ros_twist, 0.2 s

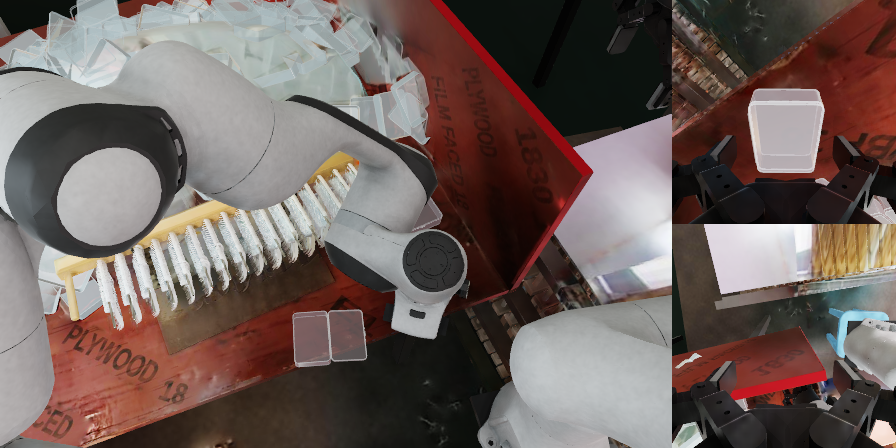R 287 -416 431, -1 0 -100, -100 -1 1, 85. L 256 -201 31, 33 -18 -93, 47 88 -1, 85. Camera -111 29 900, 50 -11 -86, -22 -98 0

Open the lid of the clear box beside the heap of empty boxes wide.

right_twist: {linear: {x: 0.000, y: 0.000, z: 0.000}, angular: {x: 0.00, y: 0.00, z: 0.00}}
right_gripper: {position: 0.085}
left_twist: {linear: {x: -0.040, y: 0.020, z: 0.049}, angular: {x: -0.33, y: -0.61, z: -0.01}}
left_gripper: {position: 0.085}
